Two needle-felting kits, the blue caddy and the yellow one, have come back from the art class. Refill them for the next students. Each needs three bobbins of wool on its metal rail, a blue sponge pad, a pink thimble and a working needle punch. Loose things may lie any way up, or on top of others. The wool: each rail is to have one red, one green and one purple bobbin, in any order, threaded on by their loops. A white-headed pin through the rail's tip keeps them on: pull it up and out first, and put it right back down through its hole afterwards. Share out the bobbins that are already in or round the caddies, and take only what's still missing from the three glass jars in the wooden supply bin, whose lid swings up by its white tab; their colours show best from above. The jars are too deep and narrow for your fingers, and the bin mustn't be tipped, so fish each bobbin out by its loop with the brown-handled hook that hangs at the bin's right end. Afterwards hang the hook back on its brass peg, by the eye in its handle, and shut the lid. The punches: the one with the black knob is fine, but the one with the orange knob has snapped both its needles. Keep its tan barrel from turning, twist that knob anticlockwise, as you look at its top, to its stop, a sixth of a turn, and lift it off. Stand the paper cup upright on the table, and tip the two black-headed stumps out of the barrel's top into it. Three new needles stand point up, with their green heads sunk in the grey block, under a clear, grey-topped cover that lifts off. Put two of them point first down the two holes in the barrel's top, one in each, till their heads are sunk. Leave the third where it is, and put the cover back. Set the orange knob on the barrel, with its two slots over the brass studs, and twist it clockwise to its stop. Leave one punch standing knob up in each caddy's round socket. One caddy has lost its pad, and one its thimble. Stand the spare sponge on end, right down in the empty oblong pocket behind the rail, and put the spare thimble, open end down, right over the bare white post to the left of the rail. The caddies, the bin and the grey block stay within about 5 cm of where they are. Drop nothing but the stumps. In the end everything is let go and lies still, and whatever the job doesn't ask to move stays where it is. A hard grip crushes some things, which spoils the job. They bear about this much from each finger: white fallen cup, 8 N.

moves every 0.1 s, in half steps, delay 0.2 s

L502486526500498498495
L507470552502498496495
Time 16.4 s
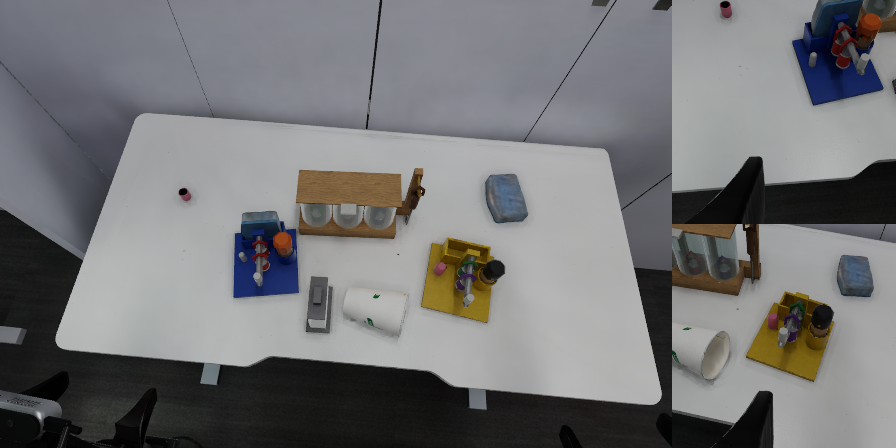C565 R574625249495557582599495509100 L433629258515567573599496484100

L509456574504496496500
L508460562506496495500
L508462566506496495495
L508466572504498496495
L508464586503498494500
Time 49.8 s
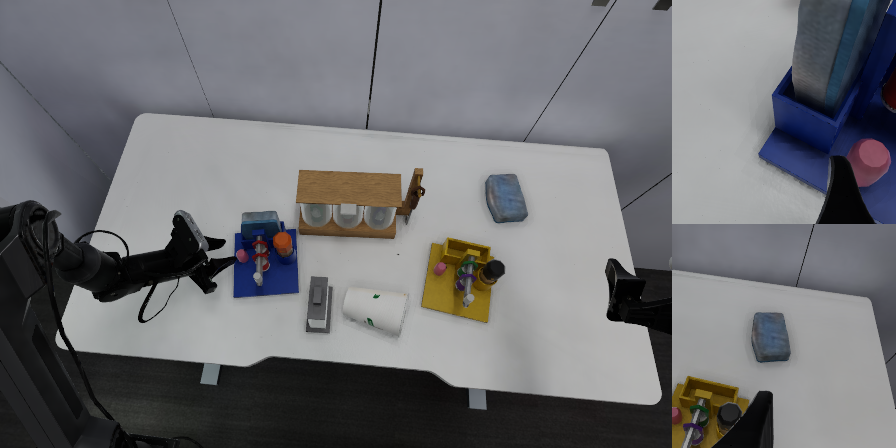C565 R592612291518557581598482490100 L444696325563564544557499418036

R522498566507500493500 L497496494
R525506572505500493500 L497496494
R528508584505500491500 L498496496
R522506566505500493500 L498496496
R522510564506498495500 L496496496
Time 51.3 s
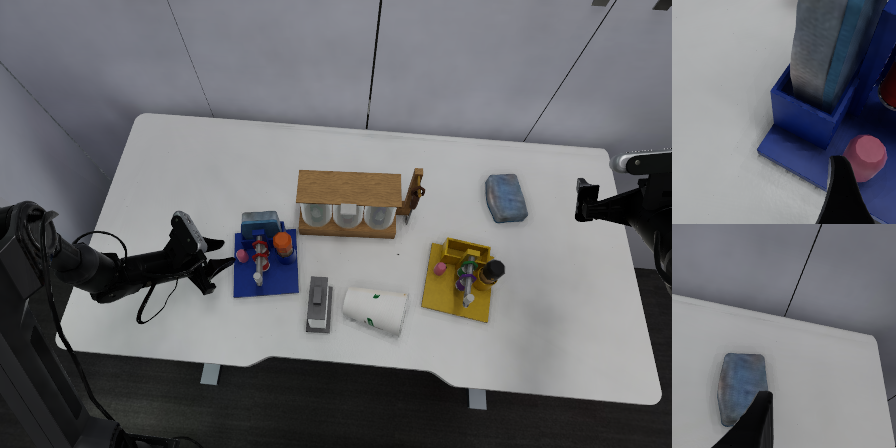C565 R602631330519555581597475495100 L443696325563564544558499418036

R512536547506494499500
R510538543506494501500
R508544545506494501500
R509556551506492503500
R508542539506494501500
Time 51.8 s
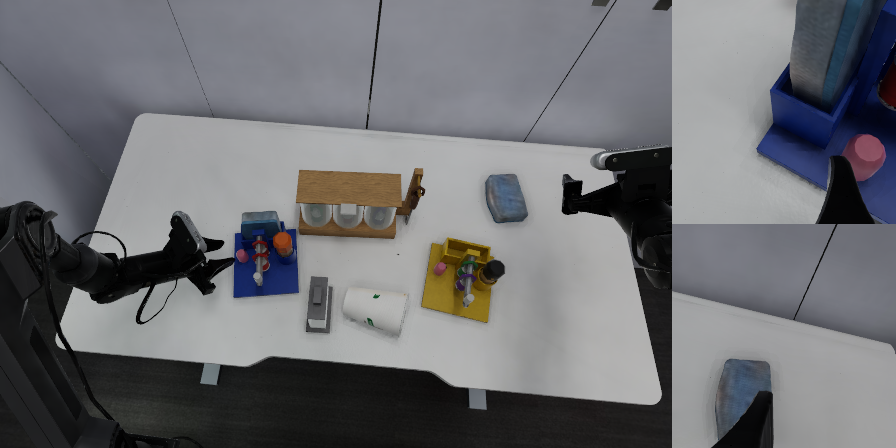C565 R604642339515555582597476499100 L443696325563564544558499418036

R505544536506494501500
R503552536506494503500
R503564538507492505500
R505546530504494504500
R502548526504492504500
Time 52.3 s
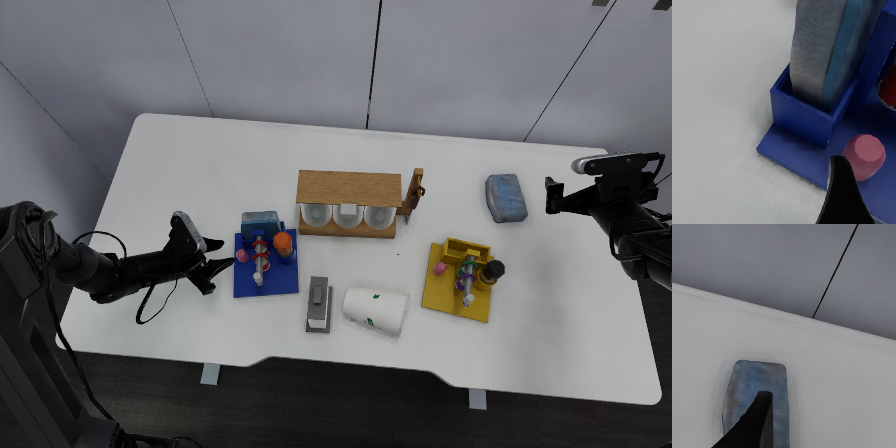C565 R604656346509555583598479503100 L443696325563564544558499418036

R500556524507492505500
R498568526507492507500
R498552520505494506500
R497550516505494508500
R495556514507492509500
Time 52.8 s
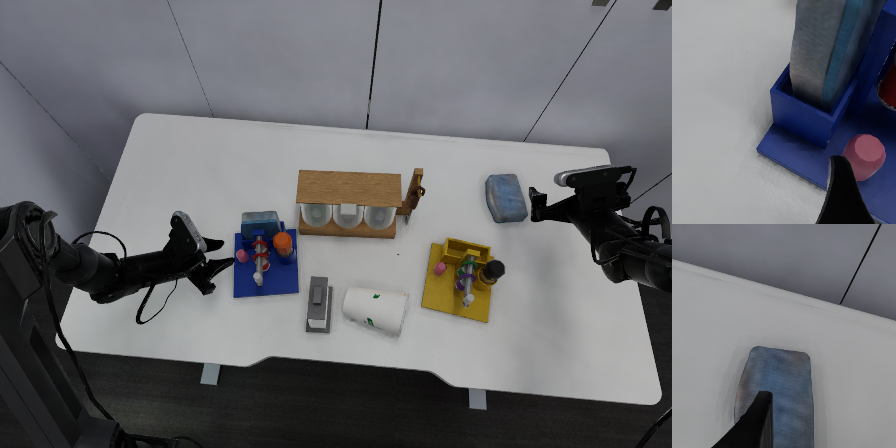C565 R604671349503556583598483508100 L443696325563564544558499418036

R493570513507492511500
R495554509505494508500
R493552507505494508500
R490556505507494509500
R490566503507494511500
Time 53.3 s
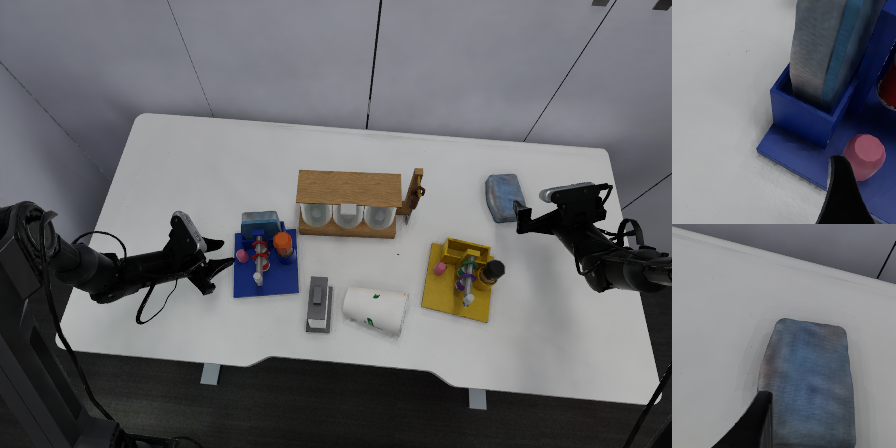C565 R602685350496555583599489512100 L443696325563564544558499418036

R492552501505494512500
R492542499505496510500
R494532499505496510500
R494530499505496508500
R494526499505496508500
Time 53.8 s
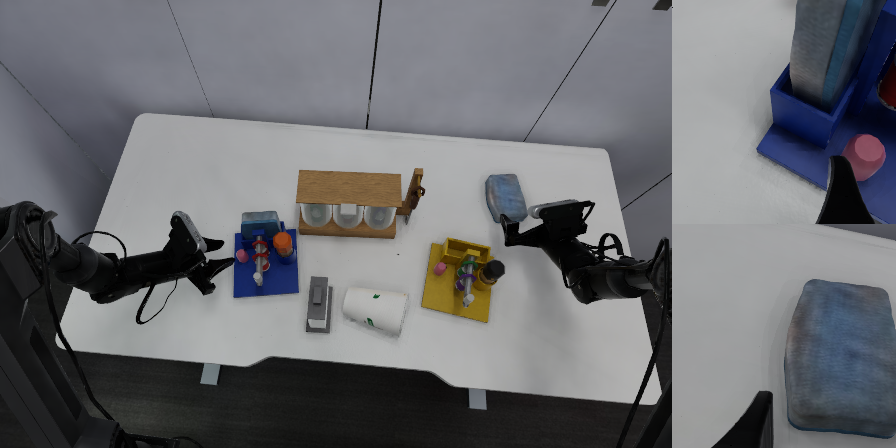C565 R599698349489554583599495516100 L443696325563564544558499418036

R496520498505498506500
R496514500507498505500
R498510502504498504500
R500508502504498504500
R500508502
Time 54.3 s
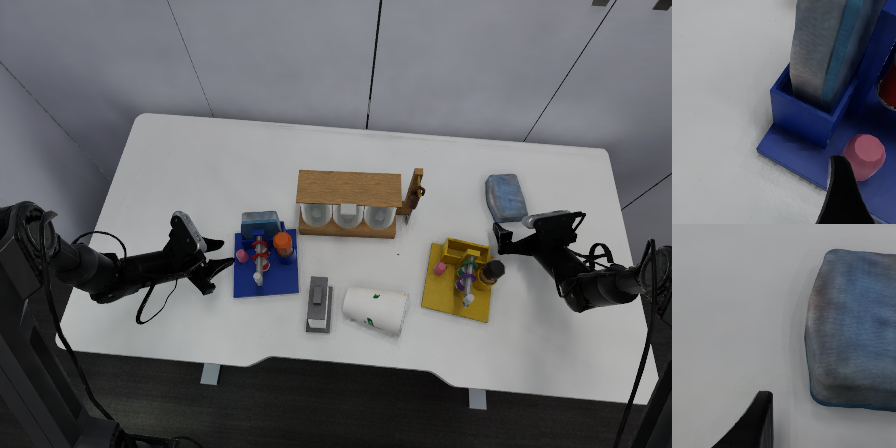C565 R597705347485554583598499518100 L443696325563564544558499418036

R500508502504500504500
R500506504504500504500
R502500504
R505494506
R503492506
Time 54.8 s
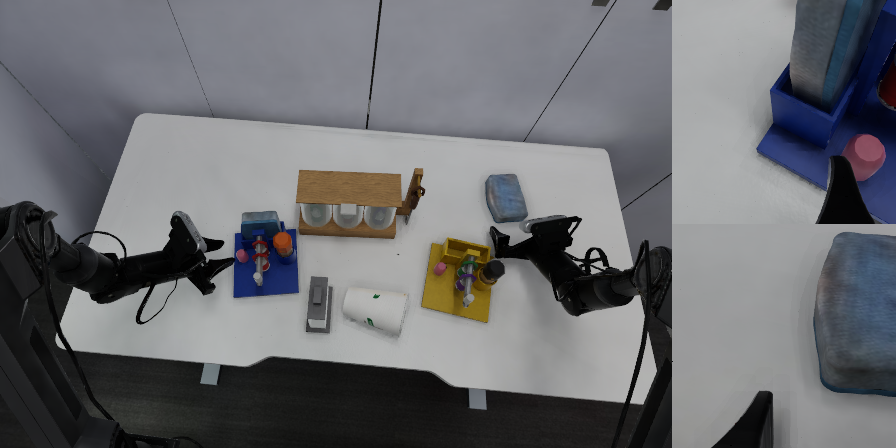C565 R597708347484553583598501518100 L443696325563564544558499418036

R503492506
R503492506
R503492506
R503492506
R503494506
R502496504
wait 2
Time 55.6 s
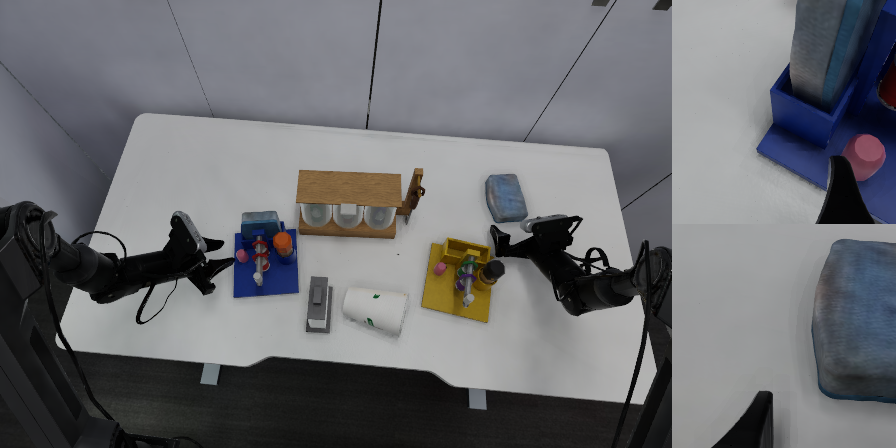C565 R597707347484552584598501518100 L443696325563564544558499418036

hold
R502500520
R501500534
R499502532
R494512527
R488520521
R488522519
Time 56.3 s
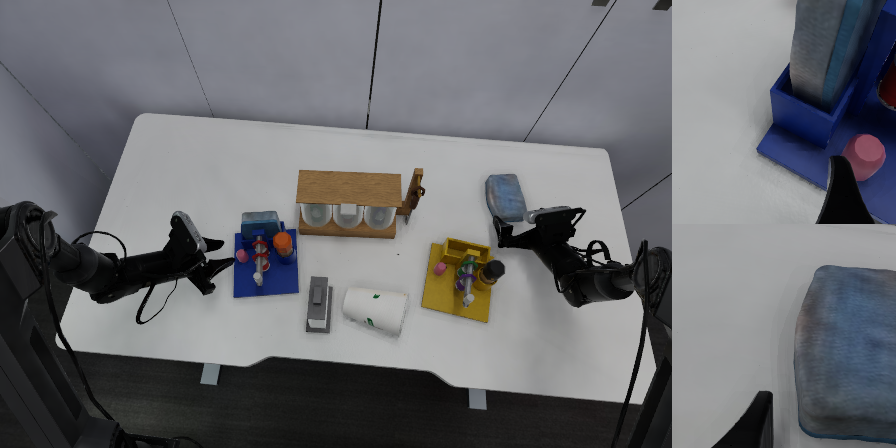C565 R599705353485549586599501517100 L443696325563564544558499418036

R487520515
R489518511
R489516511
R491516511
R491516513
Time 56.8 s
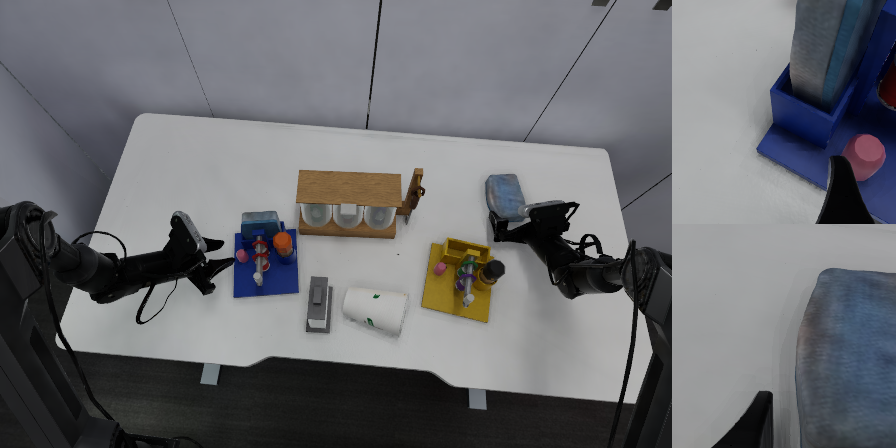C565 R598708356484550585598501517100 L443696325563564544558499418036

R491516509
R490512505
R490510501
R492508499
R494508499
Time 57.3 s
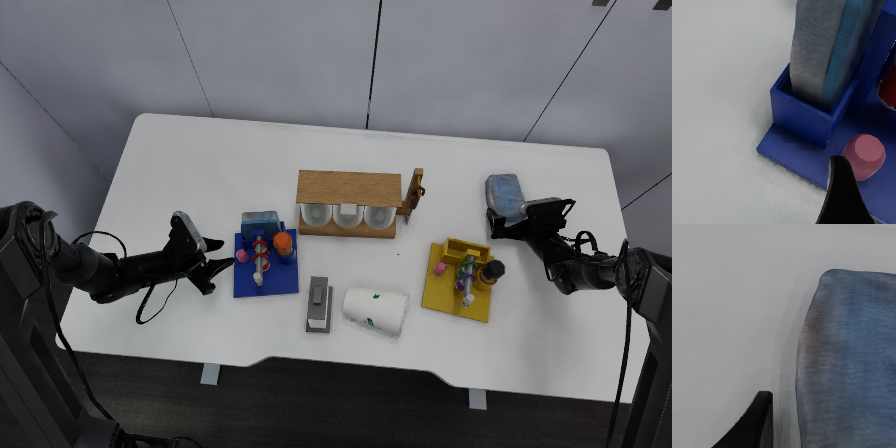C565 R598709359484550585599502517100 L443696325563564544558499418036

R492508499
R492508499
R492508499
R494508497
R494508497
R494506499
R494506499
R496506498
R496504498
R496504498
R496504498
R496504498
R496504498
R496502498
hold
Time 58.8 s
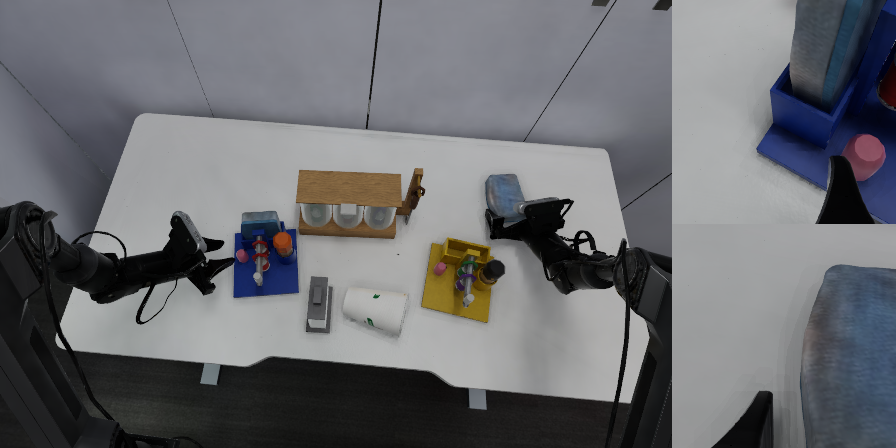C565 R597710359484551585598502518100 L443696325563564544558499418036

hold
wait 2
R502500500500502500495
R500500500500502500495
R500500500500500500490
R502500500500500500490
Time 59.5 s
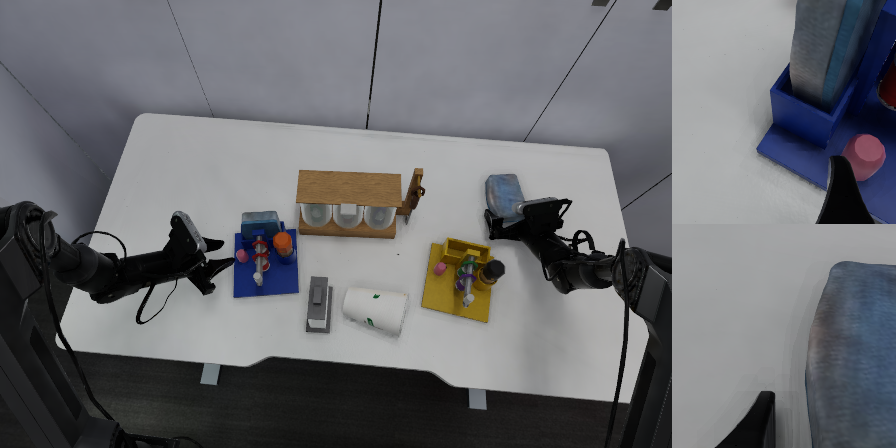C565 R596710359484551584598501518097 L443696325563564544558499418036

R502500498500502500490
R502500500500502500490
R502500498500500500490
R502500498500500500490
R502500498500500500490
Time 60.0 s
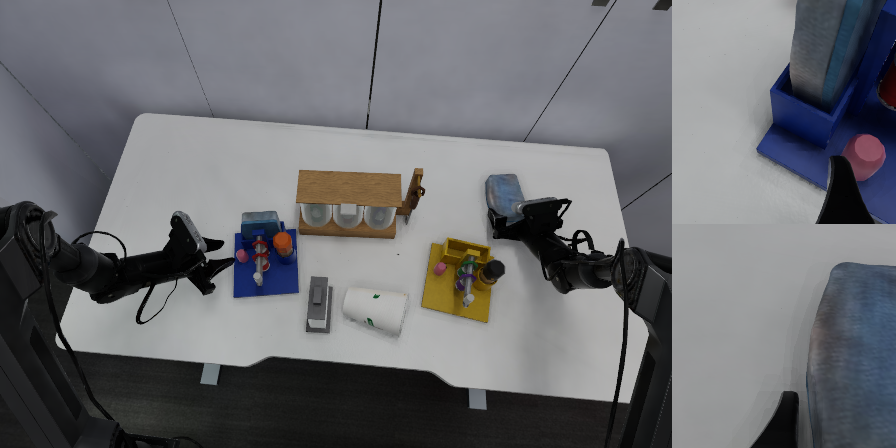C565 R596710359484551584598502518079 L443696325563564544558499418036

R502500498500500500490
R502500498500502500491
R502500498500502500495
hold
hold
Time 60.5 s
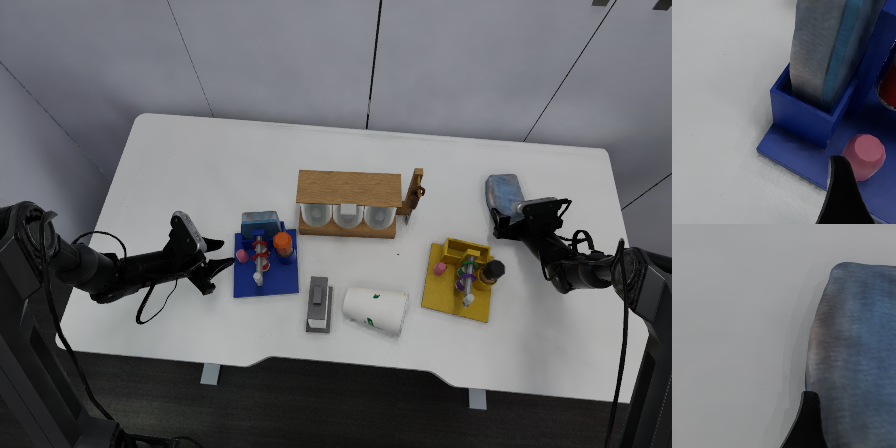C565 R596710359484551584598502517065 L443696325563564544558499418036

hold
R502500500500500500506
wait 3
R502470500
R502442500
R488414499499488484500
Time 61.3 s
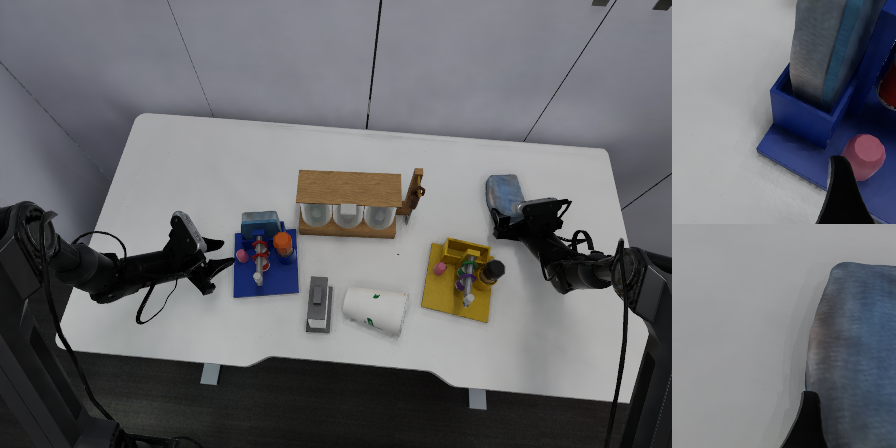C565 R596710358485552584599502517065 L443696325563564544558499418036

R472396503497478470500
R461414495496466452500
R451436488493456440500
R450462480492452434500
R454478478490450433500
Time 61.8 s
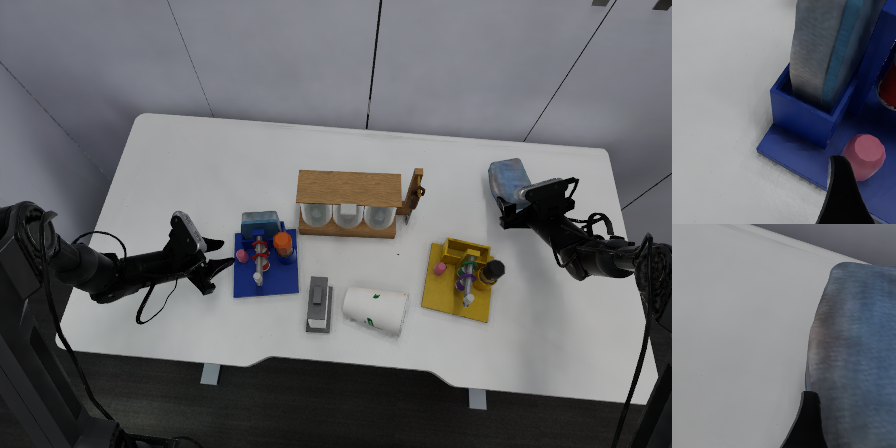C565 R593694359484556582595486529065 L443696325563564544558499418036

R456484478492450432500
R456488478492450432500
R456490478492448432500
R456494478492450432500
R460494476492448434500
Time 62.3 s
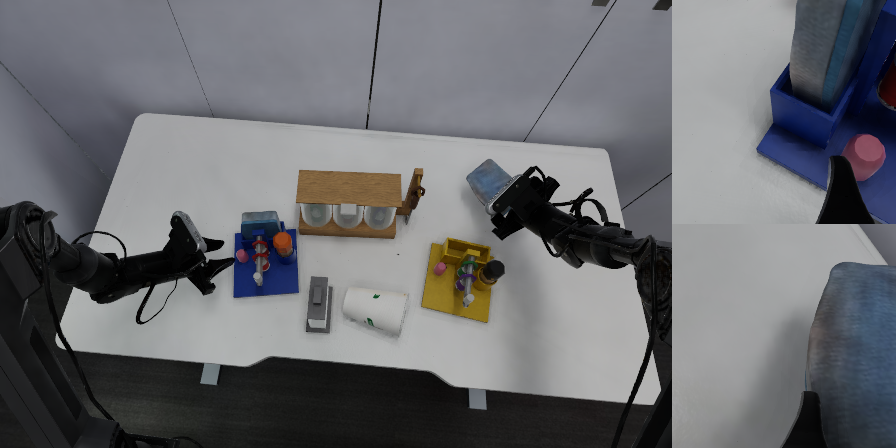C565 R583689355484568572564451560065 L443696325563564544558499418036

R463492471492446434500
R469488471490448437500
R473484468490446439500
R477482468490446439500
R479480466491446441500
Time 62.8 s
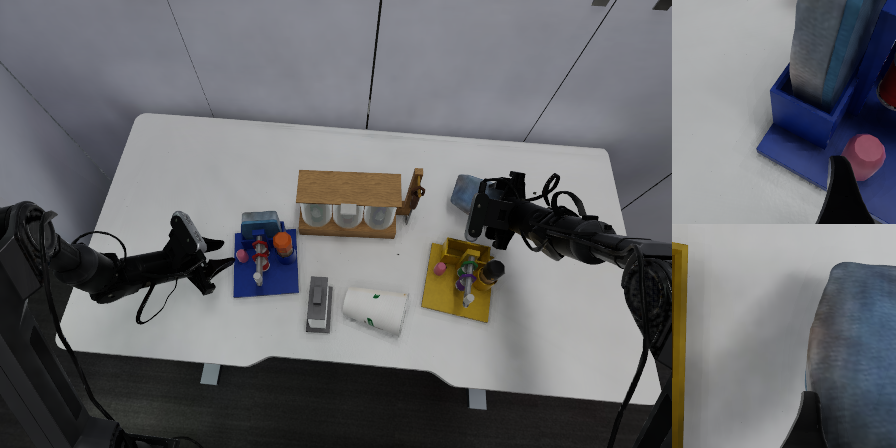C565 R575687350491578563510438578065 L443696325563564544558499418036

R483478465490444439500
R485476463488442439500
R487472463488442439500
R488472461487442441500
R490470459485444443500
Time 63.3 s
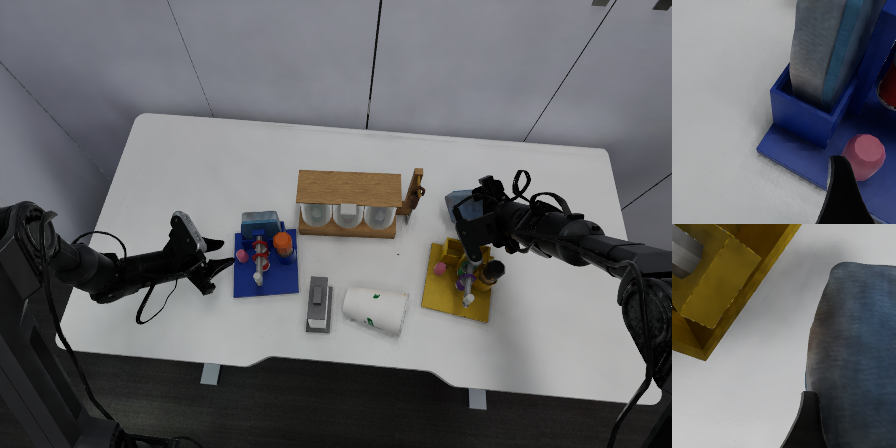C565 R570682343500583555454451574065 L443696325563564544558499418036

R492470459483444443500
R494468458483444443500
R498466456483442443500
R500480458483446447500
R503496462483450449500
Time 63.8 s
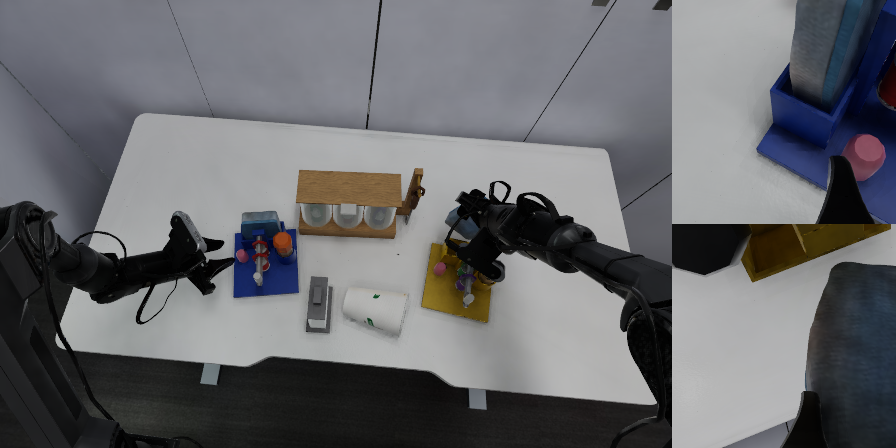C565 R566676335511586549415483549065 L443696325563564544558499418036

R506520475487468465500
R507534487492484481500
R508530495497494490500
R506522495
R502510496
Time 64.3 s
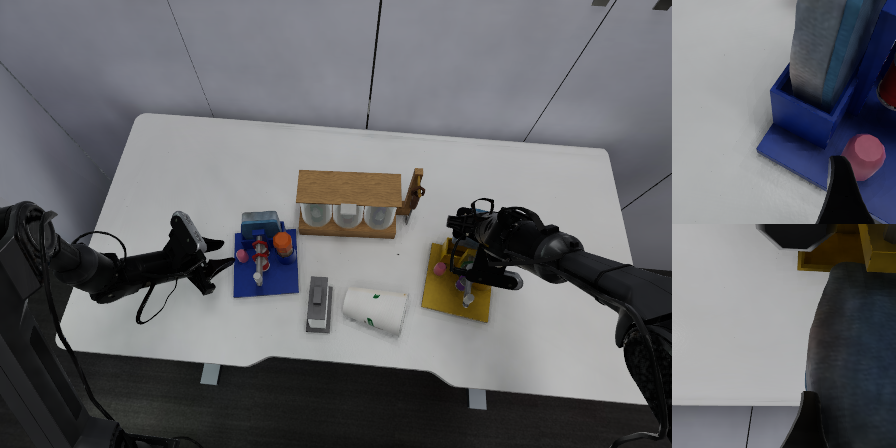C565 R566677330519586546404508525065 L443696325563564544558499418036

R500506498
R500506498
R500506498
R500506498
R500506498
R500506498
R500506498
R500506498
R500504498
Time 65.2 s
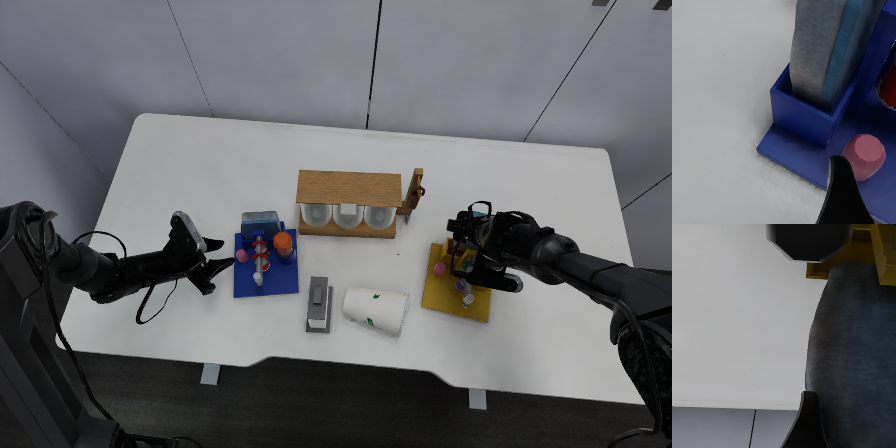C565 R567678330520586546404509525065 L443696325563564544558499418036

hold
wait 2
R500504496
R499508494
R499510494
R497512494
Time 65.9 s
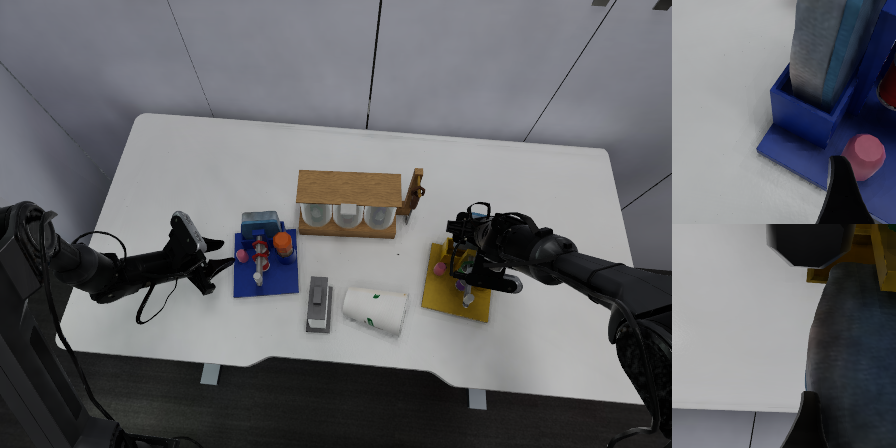C565 R567679329521586546404510525065 L443696325563564544558499418036

R498508496
R498504500
R498504500
R498508500
R500510500
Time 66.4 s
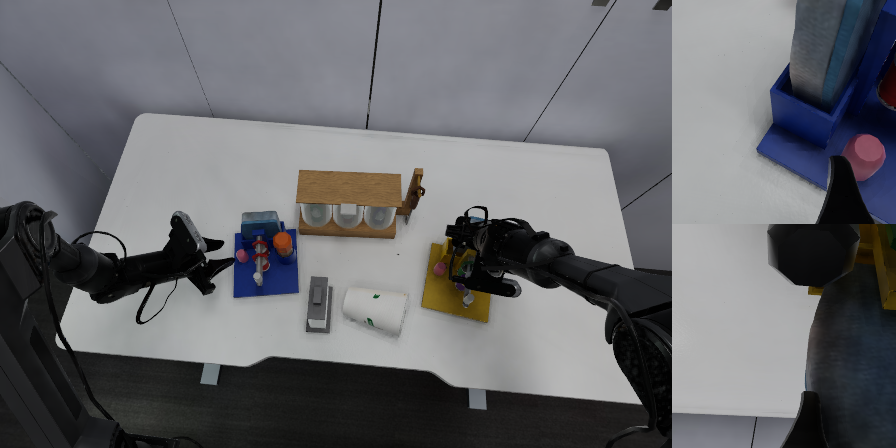C565 R567680328521586546404510525065 L443696325563564544558499418036

R500512500
R500514502
R500516502
R500514502
R500514500
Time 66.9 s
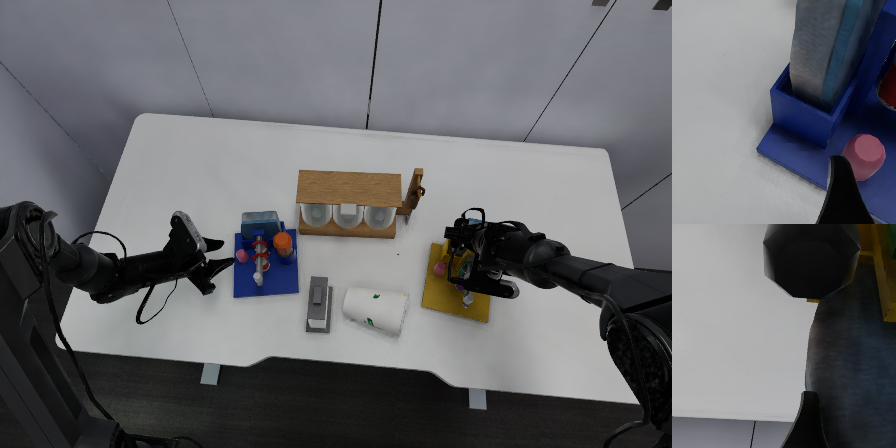C565 R566683328521586546404510525065 L443696325563564544558499418036

R500514500
R500514500
R500514500
R500516500
R500514500
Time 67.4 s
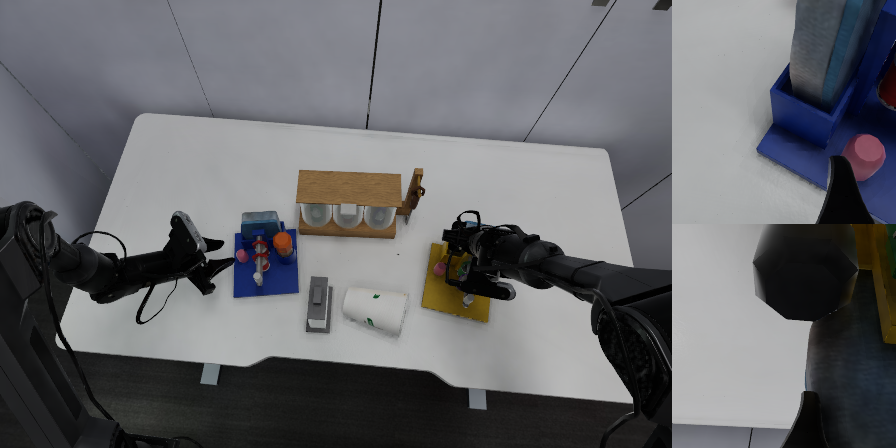C565 R566685329520586546404509525065 L443696325563564544558499418036

R500516500
R500516500
R500514500
R500516500
R500516500
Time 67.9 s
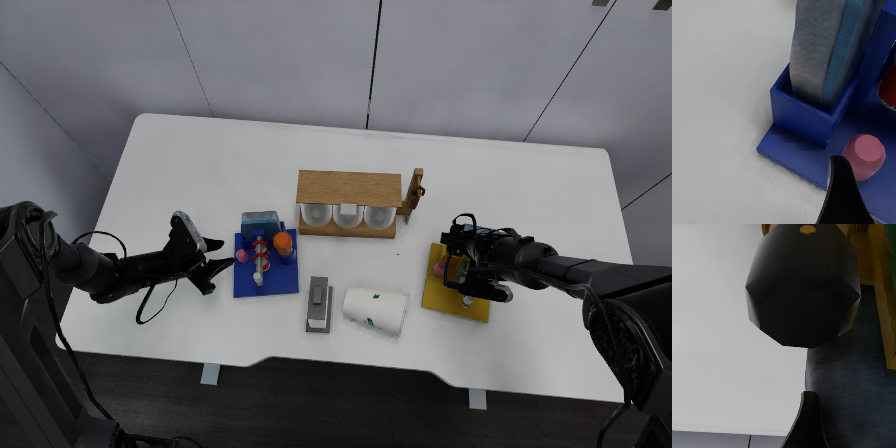C565 R566689329520586546404509525065 L443696325563564544558499418036

R500514500
R502516500
R502516500
R502514500
R502510500
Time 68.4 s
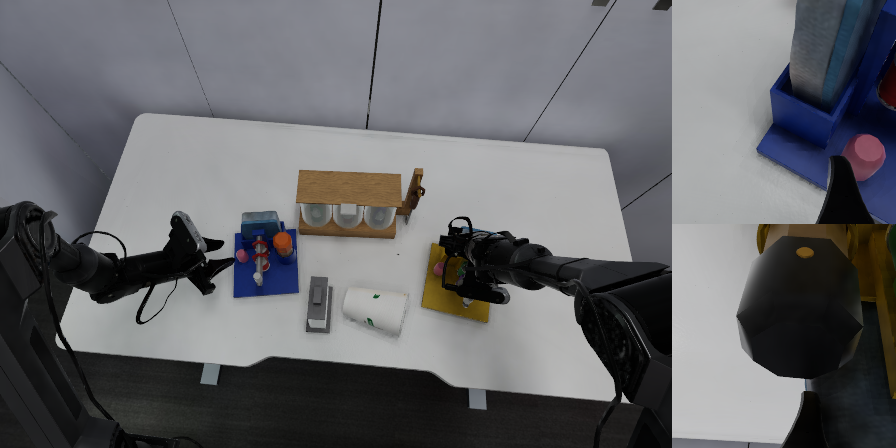C565 R566692328520586546404509525065 L443696325563564544558499418036

R502506500
R502504500
hold
hold
hold
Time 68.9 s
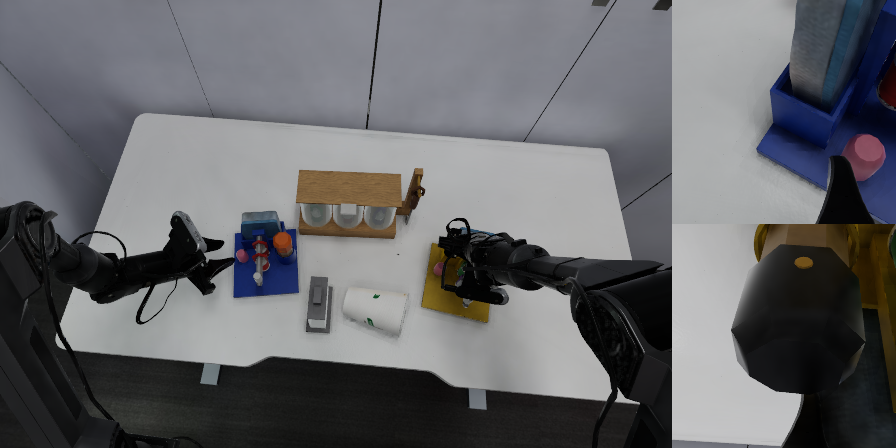C565 R566693329520586547404509525065 L443696325563564544558499418036

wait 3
R500502500498502500524
R500502500498502500524
R500500500500502500514
R499494506
R499492508
R501492508
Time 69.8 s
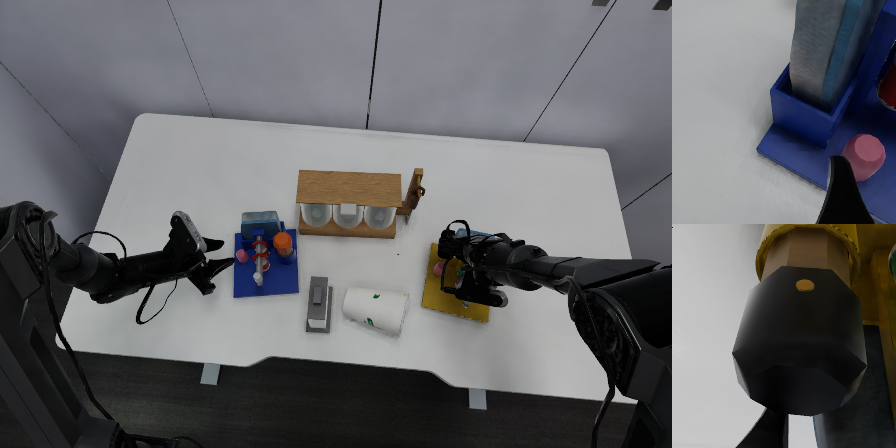C565 R566694328520587545404510525088 L443696325563564544558499418036

R501492508
R501492508
R501492506
R498466498
R493442491
R490420483
R488412479502502500500
R477428472503522516500
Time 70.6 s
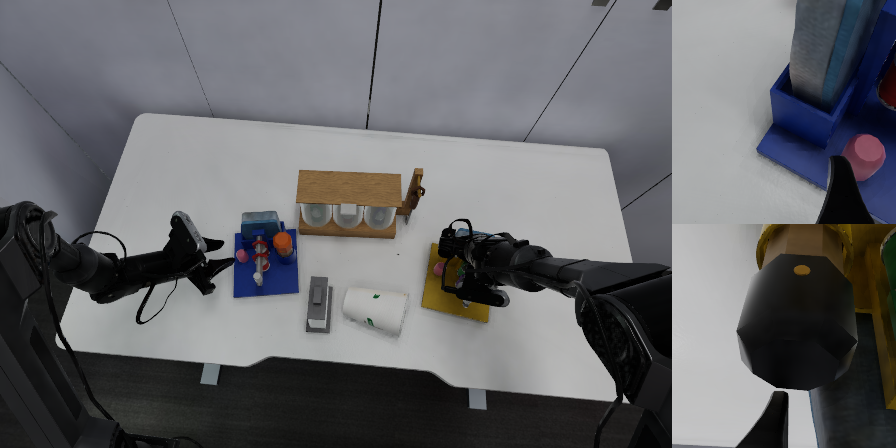C565 R565690327520587545404508525088 L443696325563564544558499418036

R465448467505542530500
R455470466504558544500
R449482468504566548500
R449486468503570550500
R445486471503570552500
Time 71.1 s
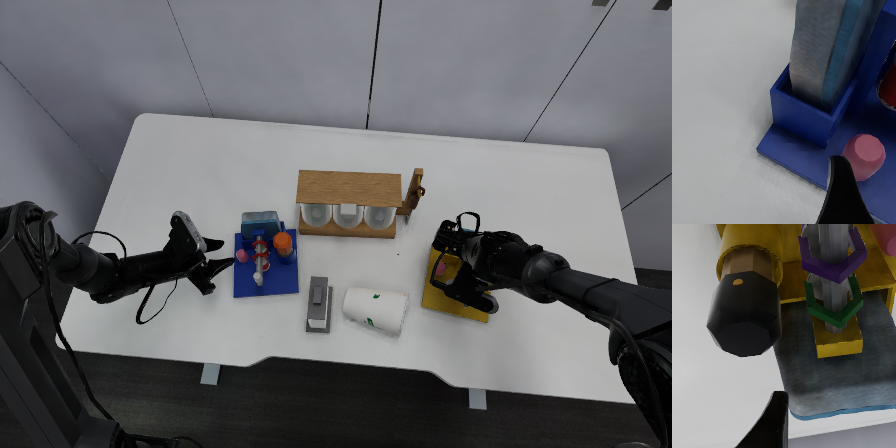C565 R558680322514589544411492545088 L443696325563564544558499418036

R443484473503570552500
R441482473501570552500
R439480473501570552500
R439478473499570552500
R439478473497572553500
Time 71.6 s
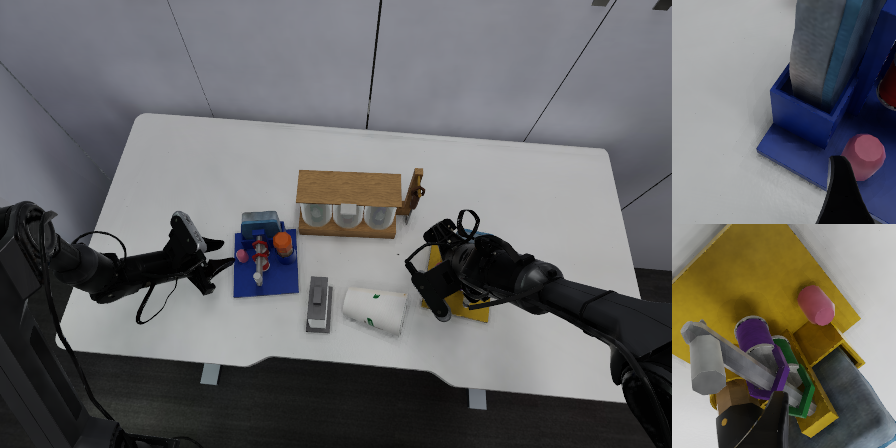C565 R549679316505592539449469580088 L443696325563564544558499418036

R440476475495572553500
R442476475493572551500
R442476475491572551500
R444476475488572549505
R444478475486572547505
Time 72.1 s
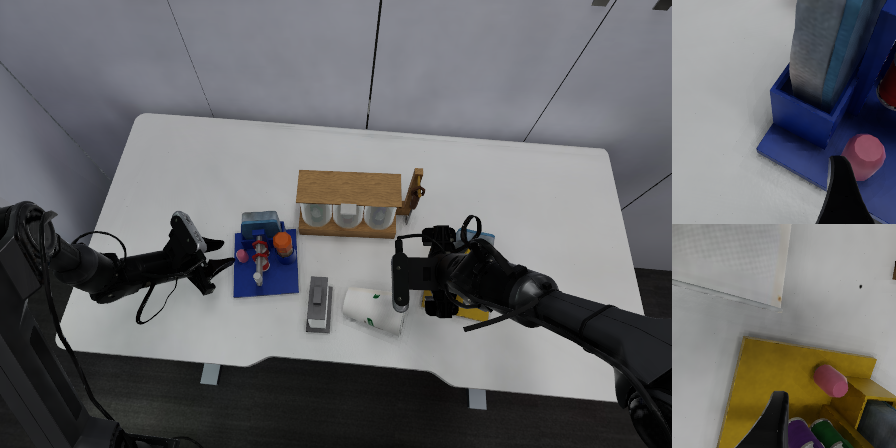C565 R538677310494593536505465593088 L443696325563564544558499418036

R446480477486572547500
R448480479484572548500
R448484479484572548500
R448486481484572548500
R450490480484572546500
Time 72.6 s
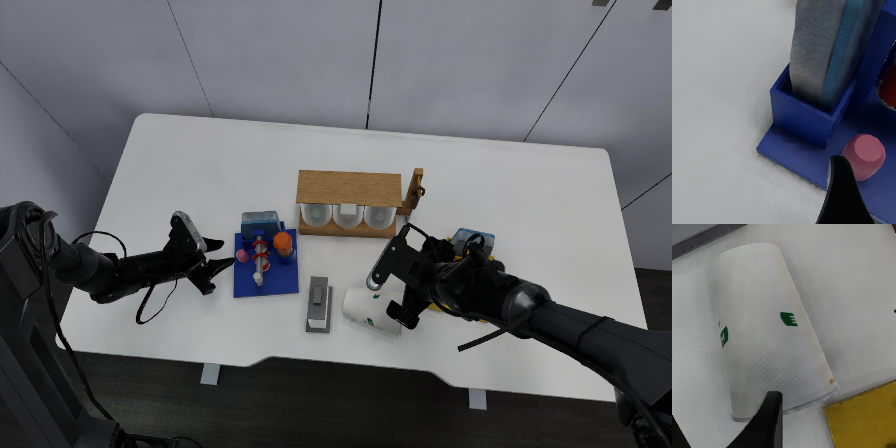C565 R528676305483593532558483580093 L443696325563564544558499418036

R452492482484572546500
R454496484482574544500
R454500484482574544500
R456506484480574544500
R458510484480572542500
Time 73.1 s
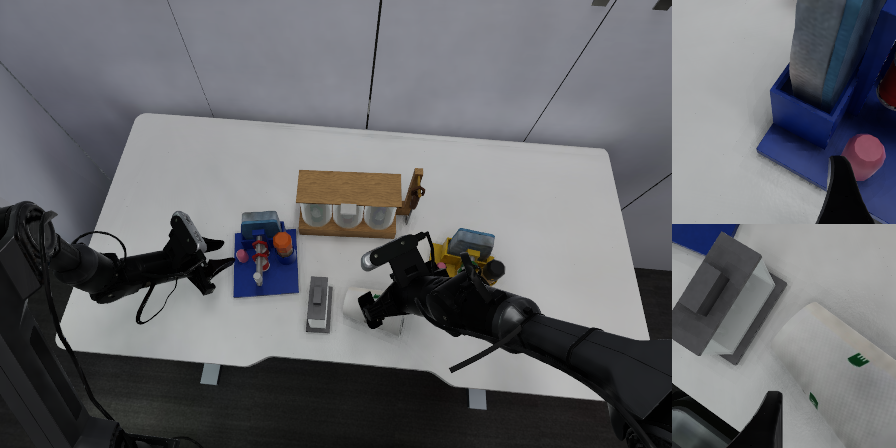C565 R520676300473591532590512541093 L443696325563564544558499418036

R465514485480574540500
R469516487479574538500
R479518490479576536505
R485520493479578534505
R493522495481578532500
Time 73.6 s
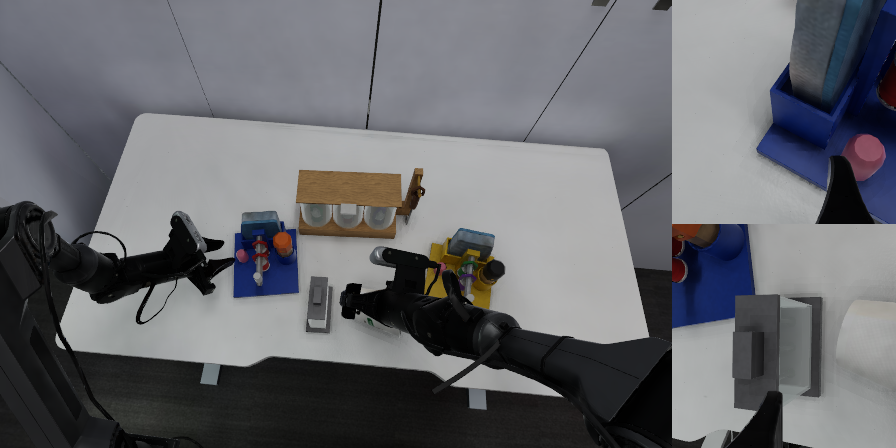C565 R513680296467588535591539489094 L443696325563564544558499418036

R499522494481578530500
R507524493483580530500
R511524493484580528500
R517524492486580527500
R522524494486582525500
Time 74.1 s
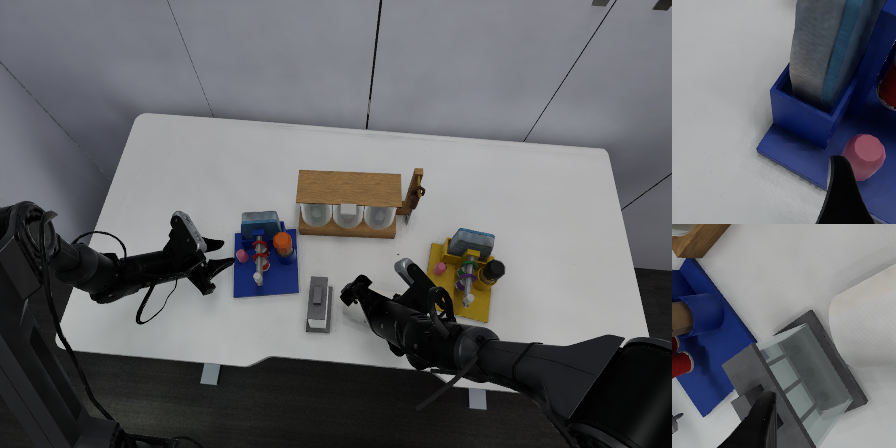C565 R512686294470587540562550439097 L443696325563564544558499418036

R529524491488582525500
R535524491490582523500
R541524488494584521500
R545524488496584520500
R533514491499558514500
